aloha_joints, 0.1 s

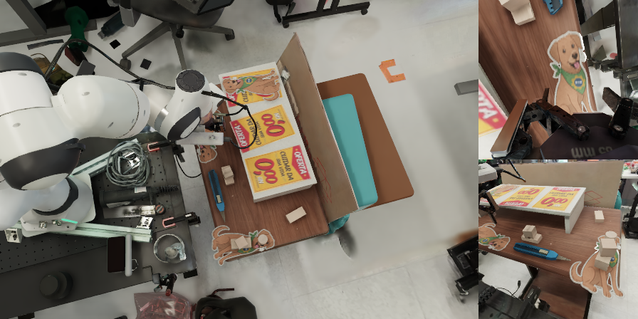R joints -23 20 36 -142 -31 156 -39, 447 140 37, 0 0 -100, -97 23 0, 88. Camera 459 -324 1159, 7 30 -95, 98 -21 1
[-0.406, 0.348, 0.624, -2.475, -0.543, 2.721, -0.675, 1.00]

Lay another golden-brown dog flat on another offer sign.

[-0.358, 0.406, 0.564, -2.451, -0.613, 2.748, -0.623, 1.00]
